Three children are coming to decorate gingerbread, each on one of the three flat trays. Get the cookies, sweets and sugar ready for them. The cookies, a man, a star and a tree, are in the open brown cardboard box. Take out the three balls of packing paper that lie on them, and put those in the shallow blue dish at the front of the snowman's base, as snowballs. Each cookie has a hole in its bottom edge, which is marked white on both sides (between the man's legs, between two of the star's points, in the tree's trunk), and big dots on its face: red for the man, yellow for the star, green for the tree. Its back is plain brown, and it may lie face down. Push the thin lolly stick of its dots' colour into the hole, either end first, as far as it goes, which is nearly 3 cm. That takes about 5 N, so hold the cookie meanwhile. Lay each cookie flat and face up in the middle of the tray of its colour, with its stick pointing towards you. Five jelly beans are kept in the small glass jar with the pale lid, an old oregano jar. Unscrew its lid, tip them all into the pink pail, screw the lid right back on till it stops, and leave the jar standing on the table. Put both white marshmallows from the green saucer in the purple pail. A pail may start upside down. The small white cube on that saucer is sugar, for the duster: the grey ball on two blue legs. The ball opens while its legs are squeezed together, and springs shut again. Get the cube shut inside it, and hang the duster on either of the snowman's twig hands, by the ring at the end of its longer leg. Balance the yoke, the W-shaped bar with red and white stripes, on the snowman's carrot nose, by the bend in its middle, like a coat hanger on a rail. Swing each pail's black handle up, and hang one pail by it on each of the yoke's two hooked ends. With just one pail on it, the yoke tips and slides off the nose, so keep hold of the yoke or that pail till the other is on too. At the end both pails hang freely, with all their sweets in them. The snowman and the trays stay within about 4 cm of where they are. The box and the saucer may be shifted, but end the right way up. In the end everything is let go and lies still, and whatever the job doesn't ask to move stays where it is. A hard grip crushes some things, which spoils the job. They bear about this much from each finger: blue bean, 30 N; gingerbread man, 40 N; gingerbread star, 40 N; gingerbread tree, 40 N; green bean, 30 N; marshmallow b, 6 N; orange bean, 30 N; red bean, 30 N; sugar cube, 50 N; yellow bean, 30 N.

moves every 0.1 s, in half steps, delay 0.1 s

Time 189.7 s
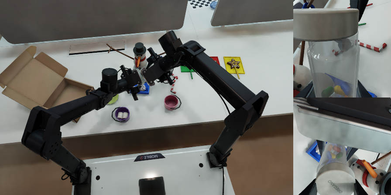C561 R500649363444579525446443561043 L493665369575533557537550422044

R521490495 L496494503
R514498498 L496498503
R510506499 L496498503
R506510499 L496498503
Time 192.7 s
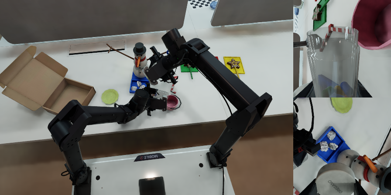C561 R502647362446580525445444562043 L510688361550549572498583445044

L511500507522498537490
L504492502519498539490
L500490498519498541490
L500490496517498540490
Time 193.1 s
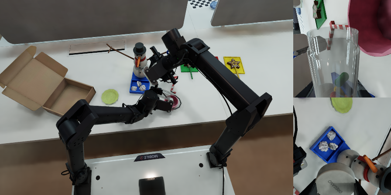C561 R502647362446580525445444562043 L513687363539548579479588457044

L501490494517498540490
L501490494517498540490
L503492494519496541490
L505492495519496541490
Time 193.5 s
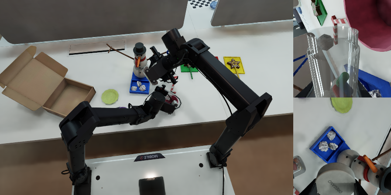C561 R502647362446580525445444562043 L514683362528546584458585468044

L505492495519496543490
L505490495517496542490
L505492493517498540490
L505494493517498538490
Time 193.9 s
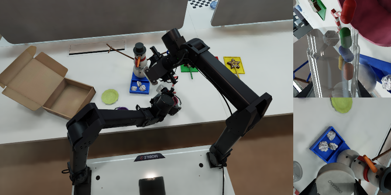C561 R502647362446580525445444562043 L517680360516540590436574479044

L503496494512496530490
L500496498510496519490
L496500500505496511490
L494504499503498506490
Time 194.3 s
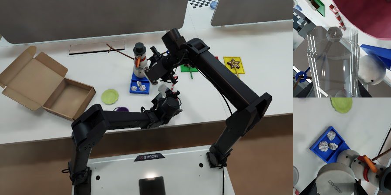C561 R502647362446580525445444562043 L518679360511537592427566483044

L496504500
L496504500
L494506497
L494506497
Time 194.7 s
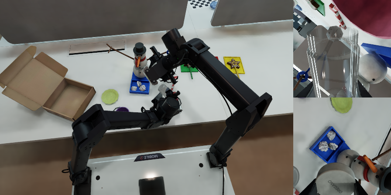C561 R502647362446580525445444562043 L518679360511536593426565483044

L496506500
hold
hold
hold
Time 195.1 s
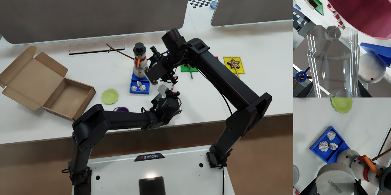C561 R502647362446580525445444562043 L518680360510536593426565483044

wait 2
L498502502497500494490
L496504501494500487490
L489508505487500474490
L485506506482502466490
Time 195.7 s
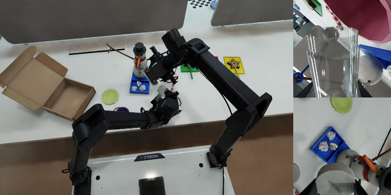C561 R502647362446580525445444562043 L517681360512539591430569480044

L485502504481504459490
L488502499481506457490
L489500493481508457490
L491494491483510456490
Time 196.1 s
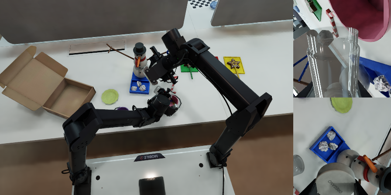C561 R502647362446580525445444562043 L513683360524545586447580472044

L491492491484510454490
L493492491484512454490
L493490489484512454490
L493486489484512454490
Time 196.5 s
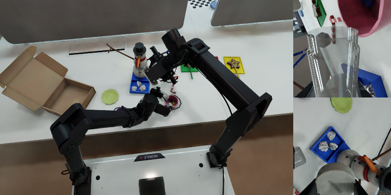C561 R502647362446580525445444562043 L509684358539546579468588465044

L493482493482510453490
L492478499481508455490
L491472505479506457490
L489468509477506457490
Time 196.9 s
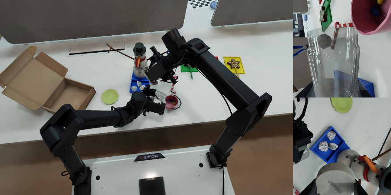C561 R502647362446580525445444562043 L506683358551544574487589456044

L486464512475506459490
L486464512473504460490
L484464512471504460490
L482458514471504460490
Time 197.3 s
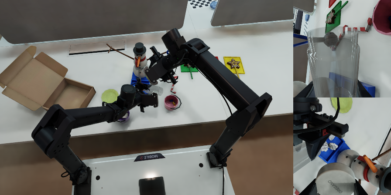C561 R502647362446580525445444562043 L501677362563540567511580441044

L478454517470502462490
L476450517470502462490
L476450517470502462490
L476452517470502464490
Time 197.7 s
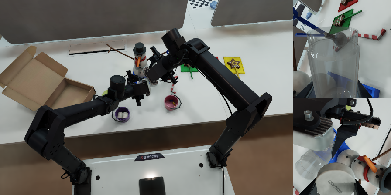C561 R502647362446580525445444562043 L496670367569537563528566430044

L485462508477502473490
L494472503484504480490
L502482496491506489490
L505488495497506494490
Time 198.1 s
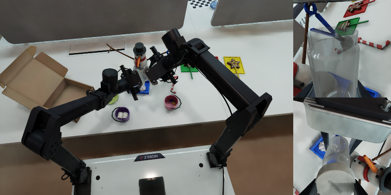C561 R502647362446580525445444562043 L492665370572534560538552424044

L505492493499506496490
L505490495499506496490
L505490495
L505492495
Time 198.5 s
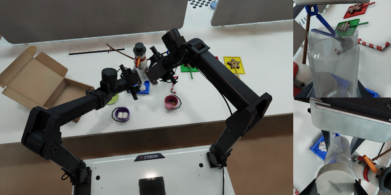C561 R502647362446580525445444562043 L492665370573534559538551423044

L504492497
L502494498
L500496498
hold
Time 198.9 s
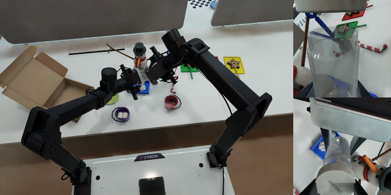C561 R502647362446580525445444562043 L493664369575533558538550422044

hold
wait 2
R496504501
R492510503
R489516505
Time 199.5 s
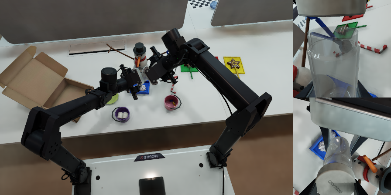C561 R502648362446580525445444562043 L493664369575533558538550422044

R489514505
R492510503
R492508503
R490510503
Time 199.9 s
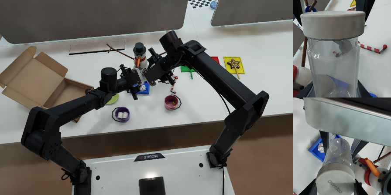C561 R500651363446580525445444562043 L493664369575533557538550422044

R490510501
R492508499
R492504499
R494504497
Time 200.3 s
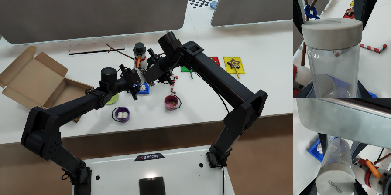C561 R500652364446580525445444562043 L492664369575534558538550422044

R494504497
R494502497 L504496500
R496502498 L504496500
R494502497 L504496499
R494502497 L502496500
R496502498 L502496500
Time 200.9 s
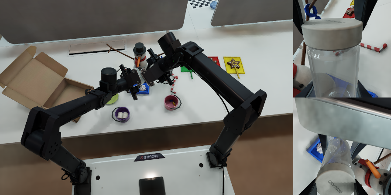C561 R499652364446580526445444562043 L492664369574534558538550422044

R496502498 L504496500
R496500498 L504496499
R496500498 L502496500
R496500498 L502496500
R496500498 L502496500
R496500498 L502496500
R496500498476532511490 L504496499
R498500498453566522490 L504496499
R498500498438586531490 L504496499
R498500498434592532490 L504498499
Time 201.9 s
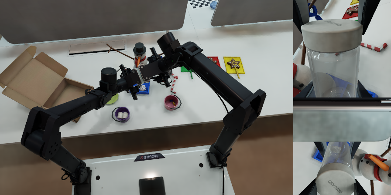C561 R499653364447581526476457587043 L492664369574534558538550422044

R500498496434594532490
R500498496434594532490
R500498498433594534490
R500498498433594534490
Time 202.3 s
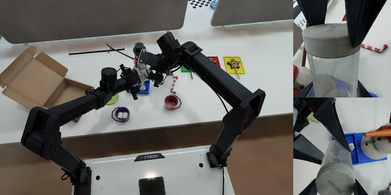C561 R499652364447581526538495592043 L492664369574533558538550422044

R500496498433592534490
R500496498433592534490
R500498498433594534490
R500498500433594534490
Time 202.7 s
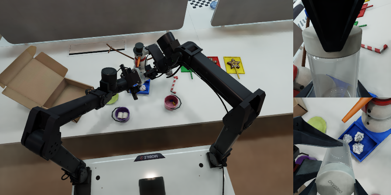C561 R499652364447581525576532557043 L493664369575533558538550422044

R500496500457560523490
R500496502480528512490
R502494502491514507490
R502494502495508505490
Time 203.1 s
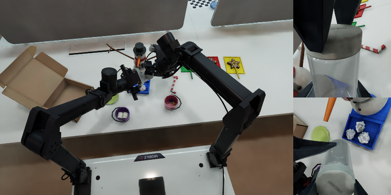C561 R499653364447581524585548523044 L493664369575534557537549421044

R501496504496508503490
R501494504498506504490
R502494502498506504490
R502496502
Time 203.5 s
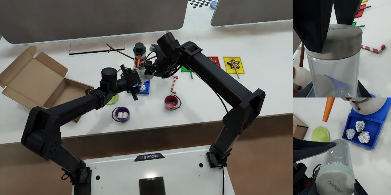C561 R499653364447581524585549520043 L493664369575534557537549421044

R500496502
R500496502
hold
hold
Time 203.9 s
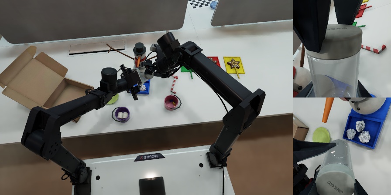C561 R499652364447581524584550519043 L493664369575533557537550422044

hold
hold
hold
L500502502500498502523
L500502500500498502523
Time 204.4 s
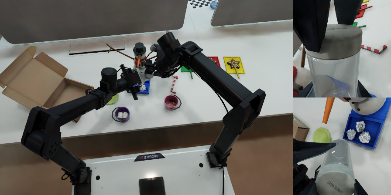C561 R499652364446581525584551517043 L493664369575532558538551423047

L498504500498500502518
R505500505505496495490 L490520499492498503500
R505500505504498497490 L492522497492498503500
R506502503 L497518496494500503500
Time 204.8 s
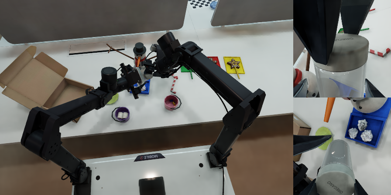C561 R498652364445580524584552517043 L493662370575531559538552424065

R504502502 L496514498
R504500502 L489506493
R502498502 L483498488
L469488472
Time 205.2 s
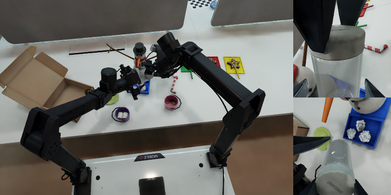C561 R499653364446581524584551518043 L491664368574534558538550422065

L459482461500498498500
R499506496499500496490 L461490459497492496500
R497516492495502489490 L468502462495484493500
R493536479487504478490 L478516465491472491500
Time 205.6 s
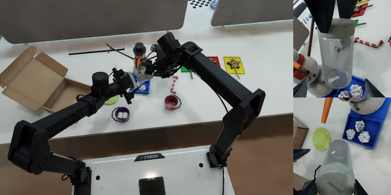C561 R499653364447581525585549518043 L485662362572533561542549424065

R490556469477506471490 L486520468490466487500
R493566463474508467490 L490522470490462485500
R496566463474510465490 L487522474492458485500
R499560462476508463490 L487522474492456485500
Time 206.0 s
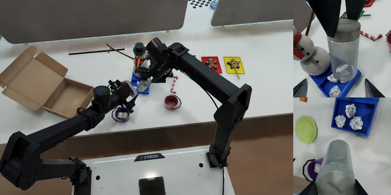C561 R496662359463591516593536511043 L482667354560534572559541431065

R503558458476506463490 L485522474490456485500
R505554456479502461490 L485522472490456483505
R505552456481498459490 L485524472490456483505
R507552463486494464490 L484524470492456483500
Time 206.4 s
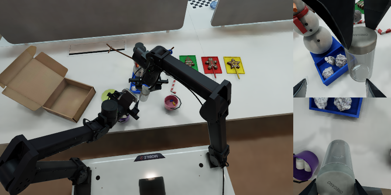C561 R494673351486599503599513508043 L480674346540536584580531449069

R508552467492492469490 L484524470492456483500
R508546481495494479490 L484528470490456485500
R507540489498498486490 L482532468488456484500
R509534495497500492490 L480536465488456486507
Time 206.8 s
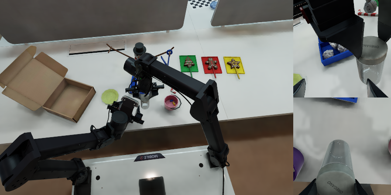C561 R494681348498600500599502512043 L478679340521539590593521469069

R508530497499500494490 L482534468490456487507
R509522495499500494490 L482532468490456487500
R509516495499500494490 L480534465490456487500
R509508495 L478534463490456487500
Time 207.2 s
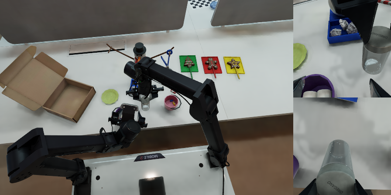C561 R494684348499600500599502512043 L477684334504544590599513489076

R509506495 L479534461489454489500
R509504493499500494526 L476532463491456489500
R509504493499500494526 L476528467493460491500
R509504493497500494521 L477520475497470494500
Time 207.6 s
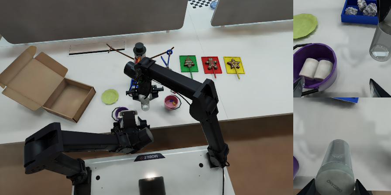C561 R494685348498600500599502512064 L475692326483553583598504517076

R511504495497500494500 L480514479499476496500
R509504495 L484510484498480498500
R506506497 L488508484498482500500
R504504499 L488510486498484500500
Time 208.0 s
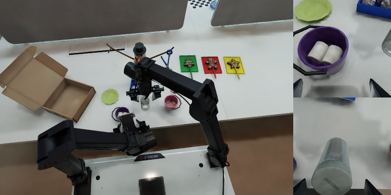C561 R495685347500600499599500512068 L474694323476555580596501529076

L488510486498486500500
L489506491498492502500
L491504491498492502500
L491506489498490502500
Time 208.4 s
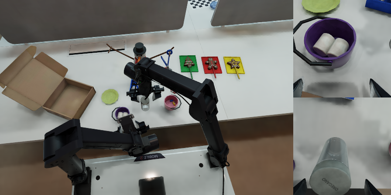C561 R495685347501600499599499512068 L473696321471558576593499537076

L491506491500494504500
L491502495
L492498497
L492498497
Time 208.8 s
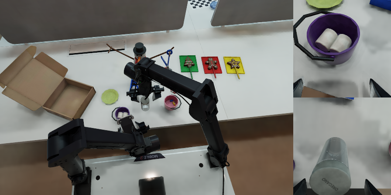C561 R495685347501600499599499512068 L473697320469558575592498539076

L492498499
L494498499
L496498501
hold
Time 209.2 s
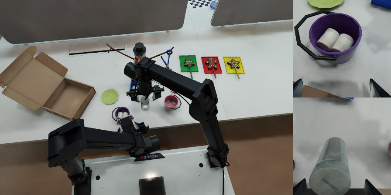C561 R495685347501600499599499512068 L472697320468558575592500539076

hold
hold
hold
R502486500
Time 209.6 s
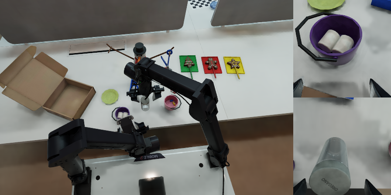C561 R495685347501600499599499512068 L472696320468557575592500539076

R502472500500502502500
R518468504498512504500
R535472506493520505500
R551482508491530509495
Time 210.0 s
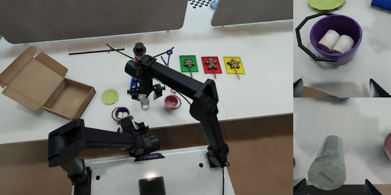C561 R498681348501600497600500507068 L472696320468557575592500539076

R563494512489536511495
R563502514488538513495
R561502516490538515500
R557500513490538515495
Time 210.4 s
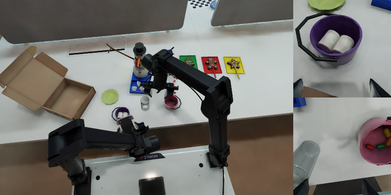C561 R511682350496599490599503485062 L472696320468557575592500539076

R557500515490538515500
R554502523494538513495
R551504530496538514500
R543504542502538514495
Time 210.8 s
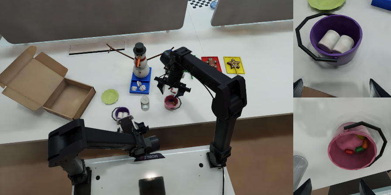C561 R526684355486598487590507457055 L472696320468557575592500539076

R538504549506538515500
R533504557508538515495
R533506562510540513500
R533506562510540513495
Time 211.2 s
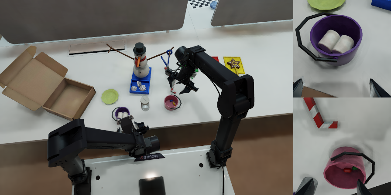C561 R535686365477597496575515436049 L472696320468557575592500539076

R533506562508540513500
R526508566502538512495
R520512565497538510500
R510510566491538509495
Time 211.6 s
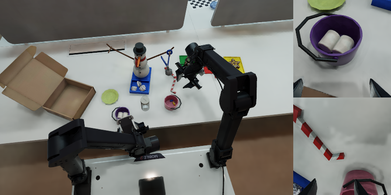C561 R542689376473596503556518419043 L472696320468557575592500539076

R506510565485536510500
R503510559481534510492
R502510547479530507493
R500504534483524506500
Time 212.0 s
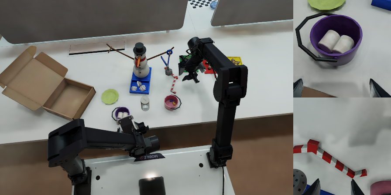C561 R544692389470595500536511407034 L472696320468557575592500539076

R497502526487520506500
R497502524489518505500
R497502522491514505500
R498500516491512505500
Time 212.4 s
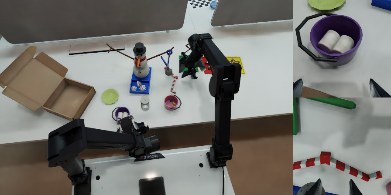C561 R544693393469595497527505404034 L472696320468557575592500539076

R498498514493510505500
R497498510494508503500
R497498510494508503500
R497498512493508505500
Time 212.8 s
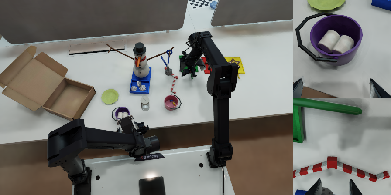C561 R545694396468595494520501402034 L472696320468557575592500539076

R497498512495508505500
R496498503498506504500
R496496501
R496494501
